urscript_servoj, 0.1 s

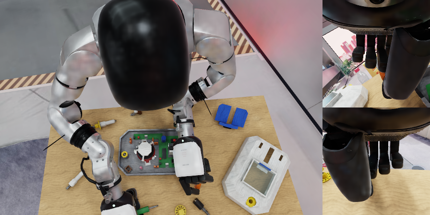R joints -66 -50 37 -5 -40 38 20, 344 -82 196, -9 25 -96, 98 17 -5, 13, tips 4 96 210, -9 156 198, -14 78 131, -32 80 122, -51 87 115. L joints -47 27 -65 4 107 73 -19, 275 121 223, 30 14 -94, -90 38 -23, 50, tips -54 -80 191, -71 -183 185, -50 -79 119, -66 -79 108, -83 -84 96. Camera 295 -6 895, -39 5 -92, 13 99 0
servoj([-1.1562, -0.8645, 0.6441, -0.0900, -0.6911, 0.6591, 0.3539]) # right
rq_move(223) # right
set_thumb([0.004, 0.096, 0.210]) # right
set_index([-0.009, 0.156, 0.198]) # right
set_middle([-0.014, 0.078, 0.131]) # right
set_ring([-0.032, 0.080, 0.122]) # right
set_little([-0.051, 0.087, 0.115]) # right
servoj([-0.8279, 0.4777, -1.1315, 0.0717, 1.8723, 1.2777, -0.3382]) # left
rq_move(134) # left
set_thumb([-0.054, -0.080, 0.191]) # left
set_index([-0.071, -0.183, 0.185]) # left
set_middle([-0.050, -0.079, 0.119]) # left
set_ring([-0.066, -0.079, 0.108]) # left
set_little([-0.083, -0.084, 0.096]) # left

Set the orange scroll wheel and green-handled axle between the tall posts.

servoj([-1.1674, -0.8709, 0.6316, -0.0983, -0.7017, 0.6556, 0.3421]) # right
rq_move(255) # right
servoj([-0.8303, 0.4813, -1.1266, 0.0704, 1.8839, 1.2920, -0.3348]) # left
rq_move(189) # left
set_thumb([-0.054, -0.079, 0.191]) # left
